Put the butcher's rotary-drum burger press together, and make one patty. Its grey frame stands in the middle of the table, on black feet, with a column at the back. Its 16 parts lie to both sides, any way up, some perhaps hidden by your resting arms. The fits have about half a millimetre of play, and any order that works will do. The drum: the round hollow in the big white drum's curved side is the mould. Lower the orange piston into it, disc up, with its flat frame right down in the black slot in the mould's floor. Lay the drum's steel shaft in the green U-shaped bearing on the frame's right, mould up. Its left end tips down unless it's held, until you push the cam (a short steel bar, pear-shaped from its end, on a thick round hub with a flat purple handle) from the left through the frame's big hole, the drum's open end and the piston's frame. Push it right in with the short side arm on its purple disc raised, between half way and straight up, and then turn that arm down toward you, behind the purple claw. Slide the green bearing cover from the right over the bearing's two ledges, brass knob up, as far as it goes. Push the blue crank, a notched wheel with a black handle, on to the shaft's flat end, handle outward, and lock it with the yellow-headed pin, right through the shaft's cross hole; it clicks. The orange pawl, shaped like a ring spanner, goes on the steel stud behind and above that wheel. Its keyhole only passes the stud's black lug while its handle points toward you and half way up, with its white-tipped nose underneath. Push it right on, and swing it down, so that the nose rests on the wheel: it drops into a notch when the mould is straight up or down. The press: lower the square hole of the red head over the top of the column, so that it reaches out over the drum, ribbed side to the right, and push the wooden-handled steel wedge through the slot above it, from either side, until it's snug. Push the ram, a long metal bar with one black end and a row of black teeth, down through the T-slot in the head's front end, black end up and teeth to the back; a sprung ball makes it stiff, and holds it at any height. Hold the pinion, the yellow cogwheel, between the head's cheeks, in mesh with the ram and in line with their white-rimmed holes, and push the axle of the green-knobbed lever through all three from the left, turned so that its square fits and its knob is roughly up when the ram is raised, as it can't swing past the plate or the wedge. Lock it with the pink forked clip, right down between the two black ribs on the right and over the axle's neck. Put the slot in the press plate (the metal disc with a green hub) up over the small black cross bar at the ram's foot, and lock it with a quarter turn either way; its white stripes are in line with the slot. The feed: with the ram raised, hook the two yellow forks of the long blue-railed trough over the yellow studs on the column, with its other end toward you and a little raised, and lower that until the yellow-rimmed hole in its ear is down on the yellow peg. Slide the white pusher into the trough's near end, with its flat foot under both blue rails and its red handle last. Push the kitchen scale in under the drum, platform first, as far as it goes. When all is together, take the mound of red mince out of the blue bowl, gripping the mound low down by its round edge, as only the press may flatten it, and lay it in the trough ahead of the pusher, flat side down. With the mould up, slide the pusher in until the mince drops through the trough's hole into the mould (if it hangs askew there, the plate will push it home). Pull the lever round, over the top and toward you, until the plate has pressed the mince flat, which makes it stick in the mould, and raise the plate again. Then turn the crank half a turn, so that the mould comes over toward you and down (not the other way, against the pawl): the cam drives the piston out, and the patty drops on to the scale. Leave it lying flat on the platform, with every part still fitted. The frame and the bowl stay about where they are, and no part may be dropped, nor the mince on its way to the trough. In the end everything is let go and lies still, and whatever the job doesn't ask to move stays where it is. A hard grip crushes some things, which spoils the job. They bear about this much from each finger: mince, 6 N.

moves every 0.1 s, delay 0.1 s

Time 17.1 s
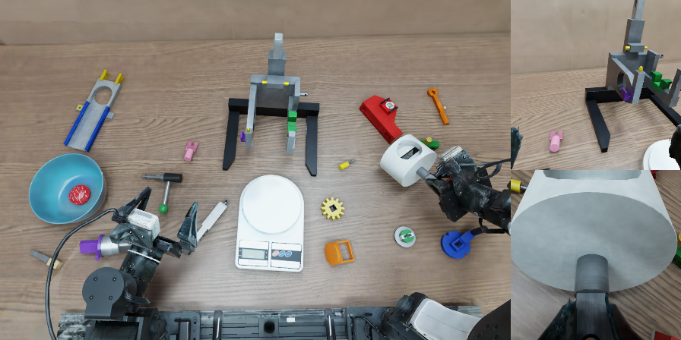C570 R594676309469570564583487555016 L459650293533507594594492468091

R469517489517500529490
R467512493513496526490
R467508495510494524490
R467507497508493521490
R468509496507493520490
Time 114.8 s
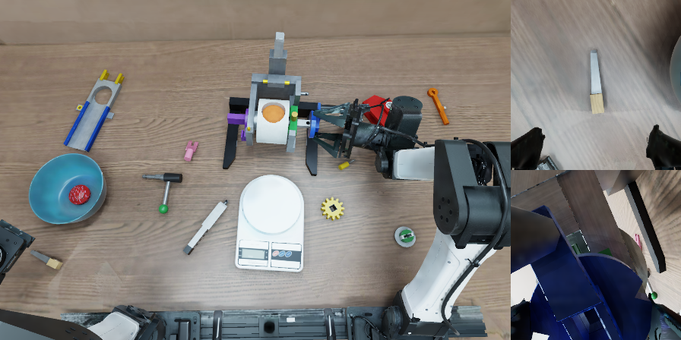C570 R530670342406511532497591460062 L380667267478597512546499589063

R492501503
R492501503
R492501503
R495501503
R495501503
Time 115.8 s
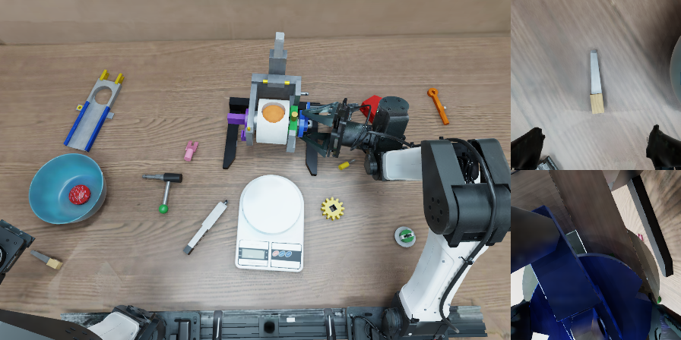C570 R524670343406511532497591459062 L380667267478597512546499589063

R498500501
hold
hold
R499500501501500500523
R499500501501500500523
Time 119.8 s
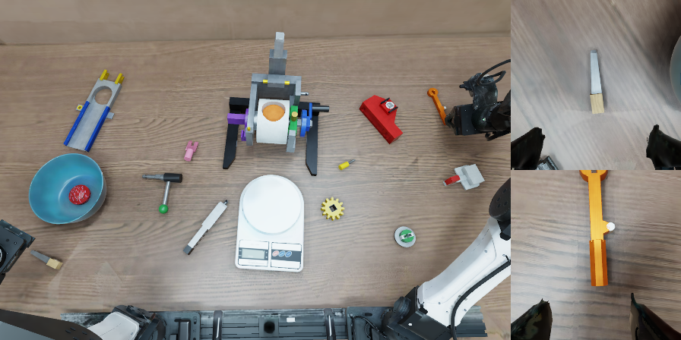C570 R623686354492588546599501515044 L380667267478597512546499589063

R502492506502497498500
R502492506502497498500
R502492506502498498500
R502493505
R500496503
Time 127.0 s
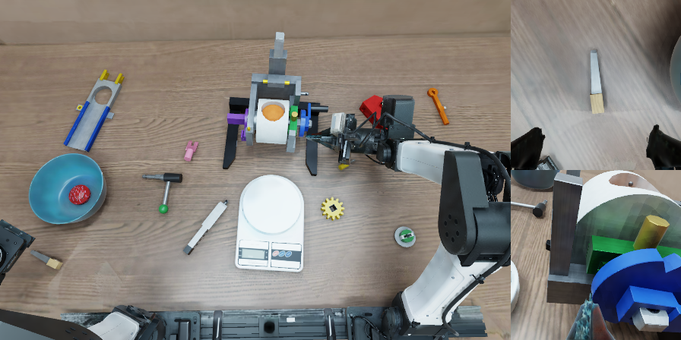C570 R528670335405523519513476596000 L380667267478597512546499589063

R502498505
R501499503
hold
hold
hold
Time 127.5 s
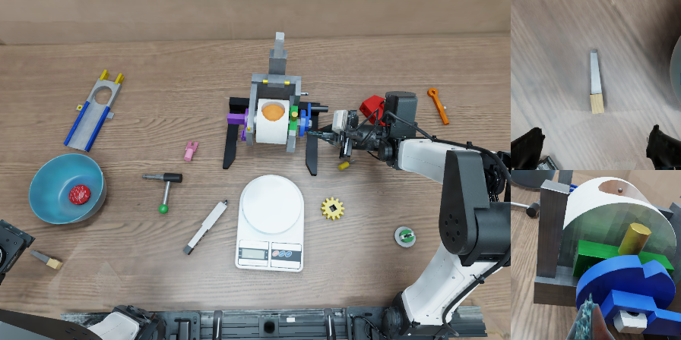C570 R528669336405522520514473595000 L380667267478597512546499589063

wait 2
R500502500
R500502500
R500502500
R500502500
R500502500
R497502500498500500500
R494503500
R493503500
R493504499497500500500
R492506498496500499500
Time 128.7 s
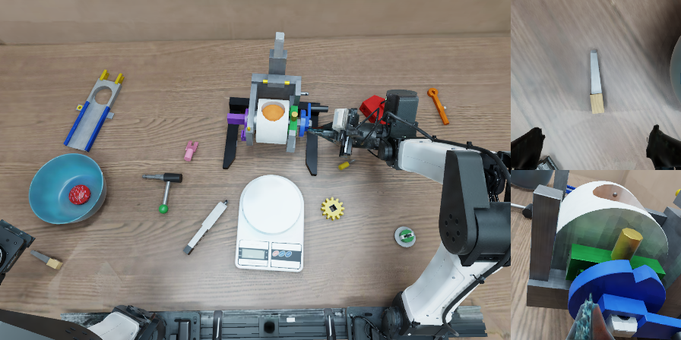C570 R528668337405521521515472595000 L380667267478597512546499589063

R491506498496500499500
R490507498497500499500
R491507499497501499500
R492508498497501499500
R493509498497501498500
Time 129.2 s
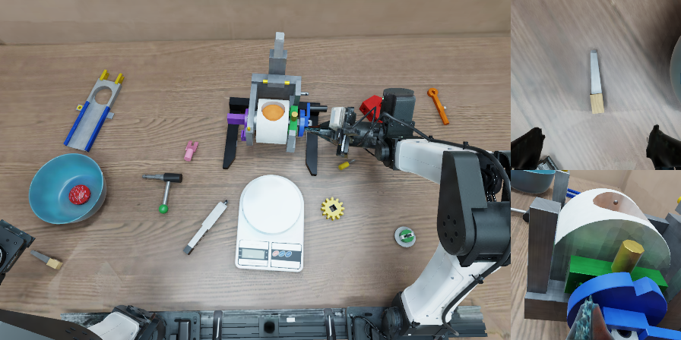C570 R526667337404520520514472595000 L380667267478597512546499589063

R494509498499500498500
R494508498501500498500
R499508498
R502508498
R505508498
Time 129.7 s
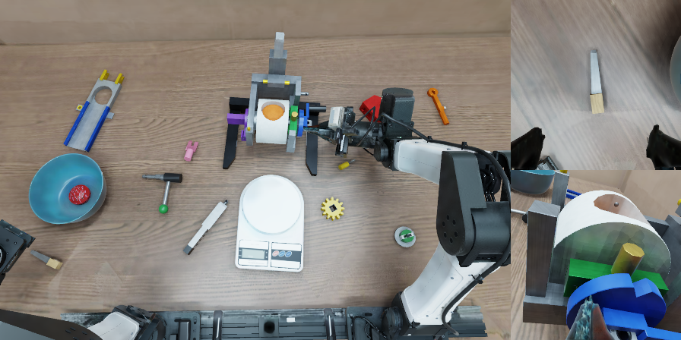C570 R526667337404520520514472595000 L380667267478597512546499589063

R503508498
R505507499500500499500
R507506499498501499500
R507506499497501499500
R505504499
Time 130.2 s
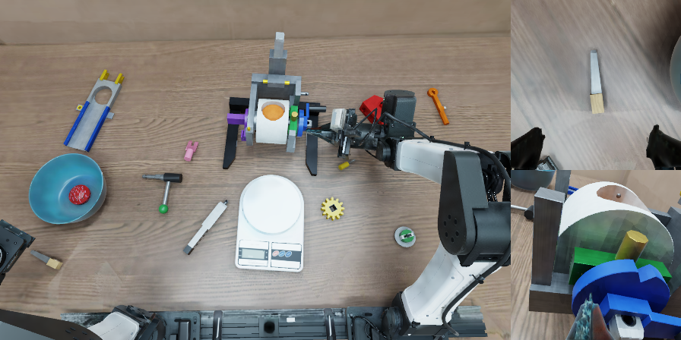C570 R528669336405522521515475596000 L380667267478597512546499589063

R502503500
R500502500
hold
hold
hold
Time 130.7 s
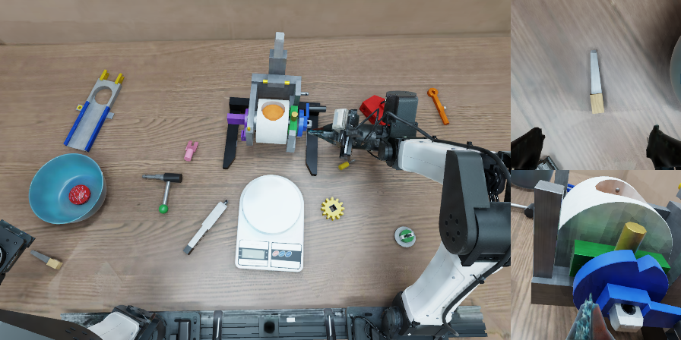C570 R529669336405522521515474596000 L380667267478597512546499589063

hold
hold
hold
R500502499
R500502499
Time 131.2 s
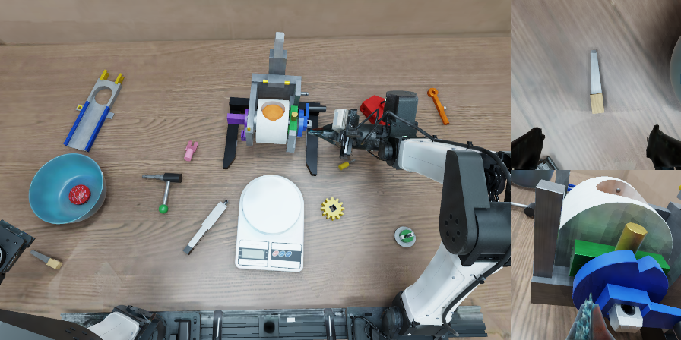C570 R529669336405523520514474595000 L380667267478597512546499589063

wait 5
R495501500499499500500
R491501499498499501500
R490500500
R491500500
R491501498496500500500
R492502498497500500500
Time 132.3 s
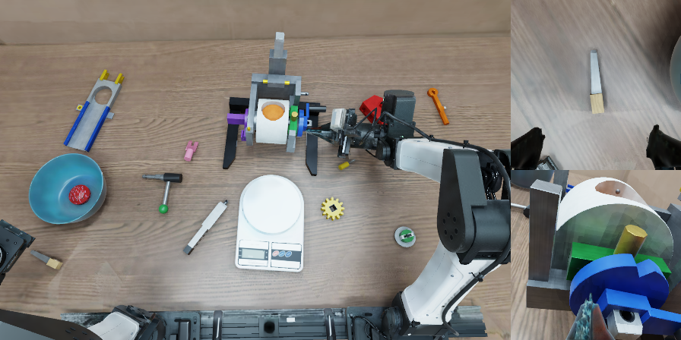C570 R527669337404522520514474596000 L380667267478597512546499589063

R492502499
R492502499
R492503499497501499500
R493504499497501499500
R493504499499501499500
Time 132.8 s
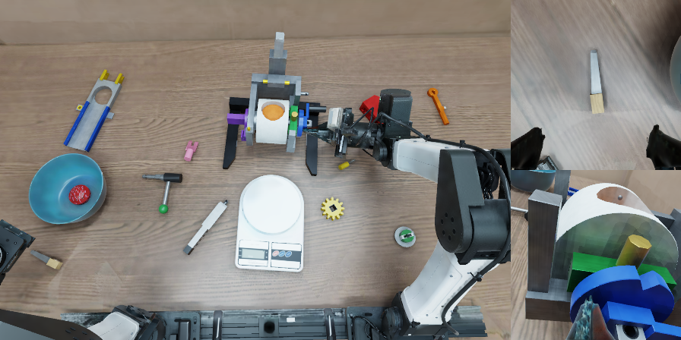C570 R525668337404521519513474596000 L380667267478597512546499589063

R492503499501500499500
R497504499
R501503499
R504503499
R507503499
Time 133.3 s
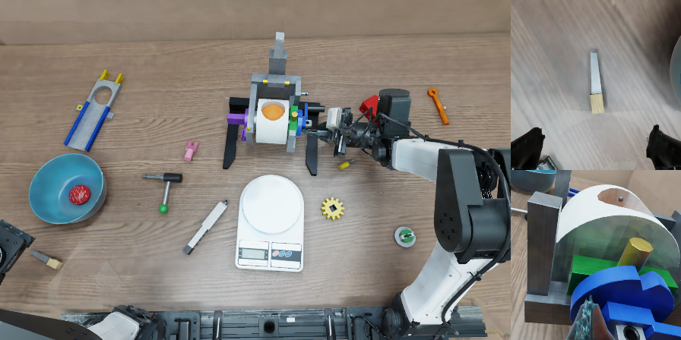C570 R525669336404521518513475596000 L380667267478597512546499589063

R506501500
R509499501
R509498502501501500500
R508498501
R504497501
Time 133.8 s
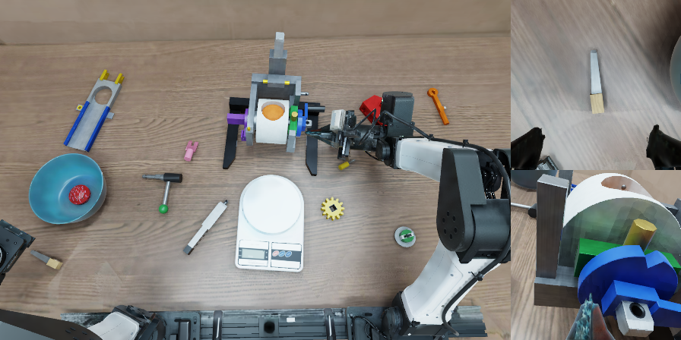C570 R528670336404522519514476596000 L380667267478597512546499589063

R502497501
R501497501
R501497501
R501497501
R501497501
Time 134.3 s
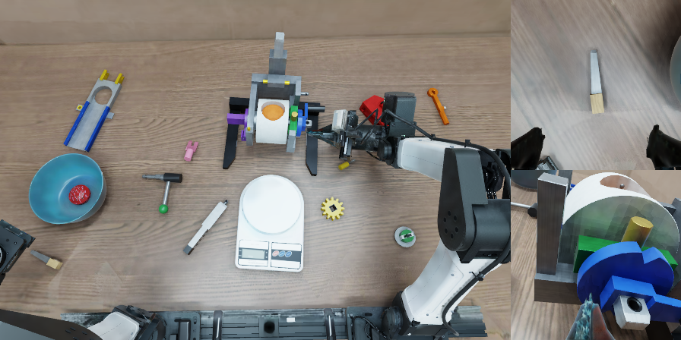C570 R529670336404522519513476596000 L380667267478597512546499589063

R500498501
R500498501
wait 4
R508497499504500499500
R517495499508499498500
R527495501506502496500
R532494505505504495500
R541496509499509492500
R549498513493514488500
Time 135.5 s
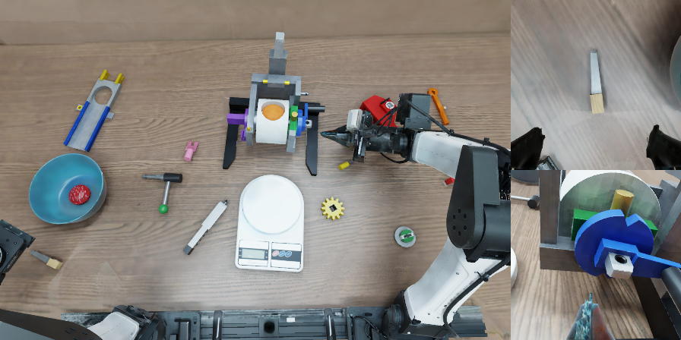C570 R542671336407528524520485597000 L380667267478597512546499589063

R559502517489519484540
R564506519486522481540
R568509520484525480526
R569511519481527480505
R571513517479530482500
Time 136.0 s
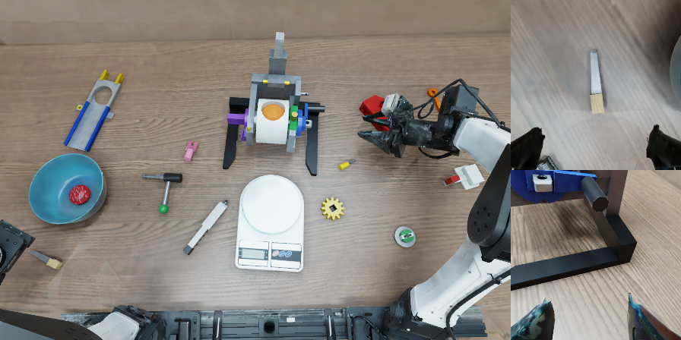C570 R565673343422549539544497590043 L380667267478597512546499589063

R572515516478532483500
R573518514477535484500
R573520512476536486500
R573524510477537488500
R573526508478538488500
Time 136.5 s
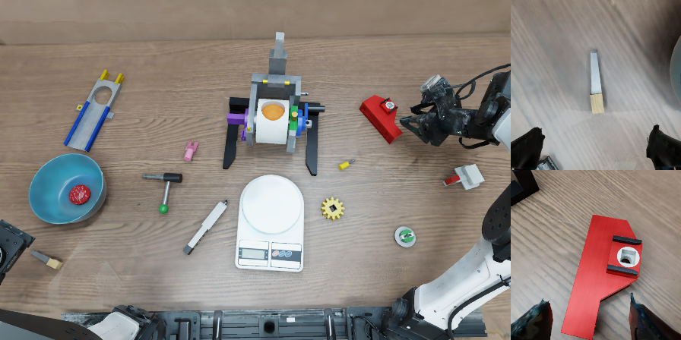C570 R593675351453571552576503565043 L380667267478597512546499589063

R568524506481536489500
R564521505483534490500
R556519504486530492500
R549518503488527493500
R537516502490521495500
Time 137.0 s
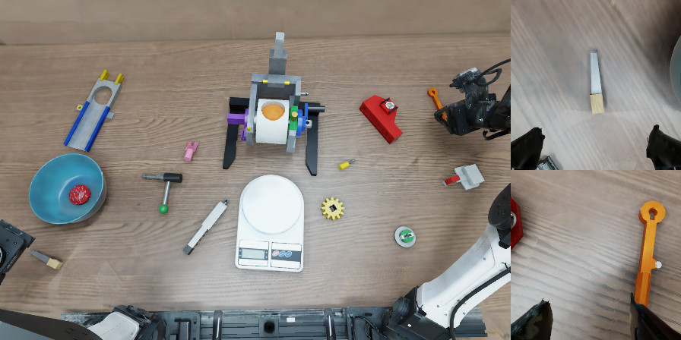C570 R616680355482584552595501532043 L380667267478597512546499589063

R529513502492516496500
R518511500494511497500
R511509498496507498500
R507508497496505498500
R505508497497504499500
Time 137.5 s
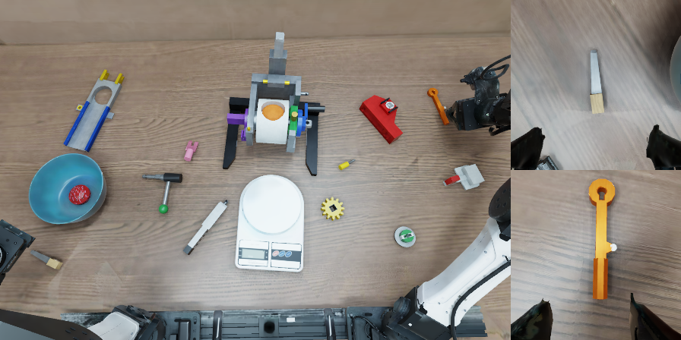C570 R622682356490586549598500521043 L380667267478597512546499589063

R505508497497504499500
R504508497497503499500
R504507498497503499500
R503505498
R501502499
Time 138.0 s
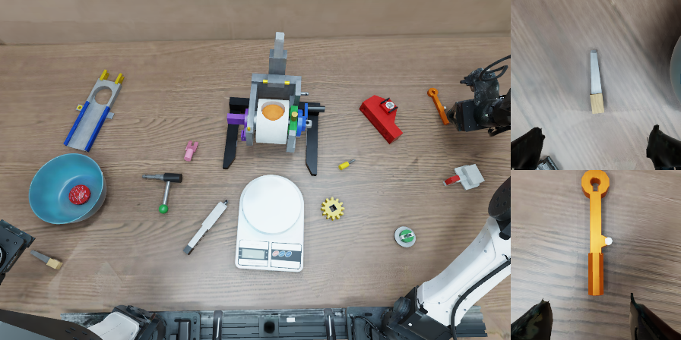C570 R623684355492588547598499518043 L380667267478597512546499589063

hold
hold
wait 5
R498506504
R497512508
R498519511500499500500
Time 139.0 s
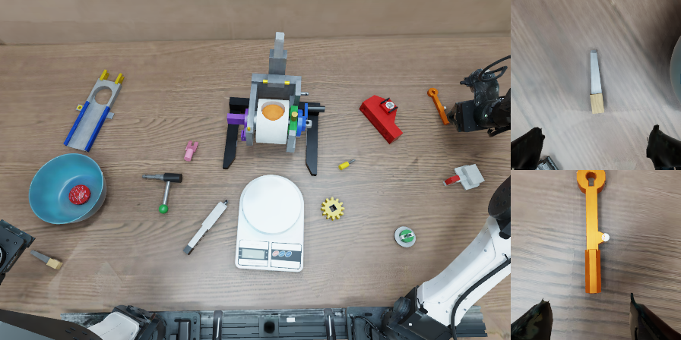C570 R624685356493588547599499517043 L380667267478597512546499589063

R499523512
R497517510
R496512510
R497508511
R498509511
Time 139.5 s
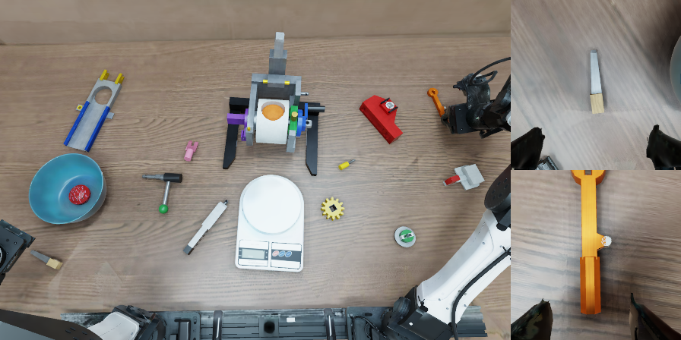C570 R624691358492588546598500517043 L380667267478597512546499589063

R497511509
R497509507
R497507508
R497506509
R497508510502499499500
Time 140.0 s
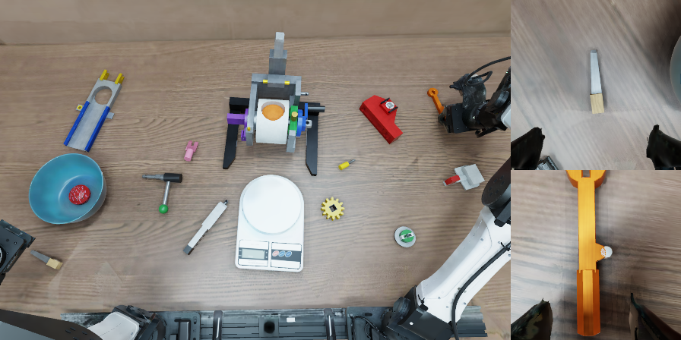C570 R624694360492588546599500517043 L380667267478597512546499589063

R497508508
R496507505
R497504504
R497503504
R497503504
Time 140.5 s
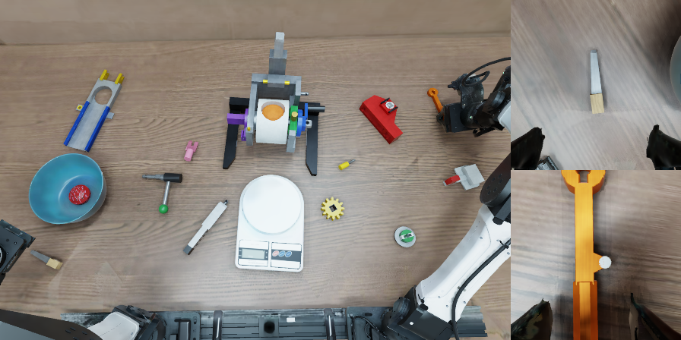C570 R624695361492588547598499517043 L380667267478597512546499589063

R497503504
R497503503
R498502502
hold
hold
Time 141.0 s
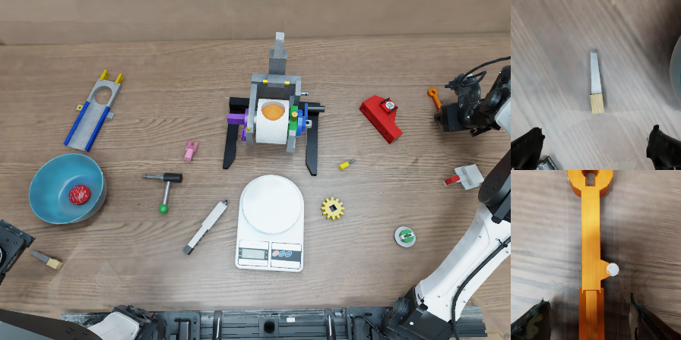C570 R623696362492588547598499518043 L380667267478597512546499589063

hold
R501499500500500500460
R501499500500500500460
R500500500500500500481
R500500500500500500488
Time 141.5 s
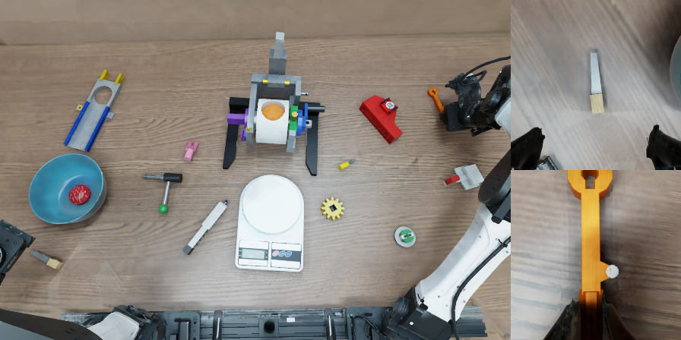C570 R623696362492588548598499518013 L380667267478597512546499589063

R500500499500500500488
R500500499500500500488
R500489501
R500479502501500499490
R500469501
R500461501502500499490
R500461503503500499490
